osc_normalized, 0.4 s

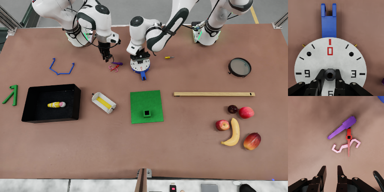R 240 -266 104, 18 -20 -96, 72 70 -1, 25. L 231 -19 59, 0 1 -100, 20 -98 0, 24. Camera 819 26 939, -33 -2 -94, 0 100 -2

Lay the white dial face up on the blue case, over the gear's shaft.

[0.000, 0.000, 0.000, 0.000, 0.000, 0.000, 0.42, 0.000, -0.005, -0.075, 0.000, 0.000, 0.000, 0.99]
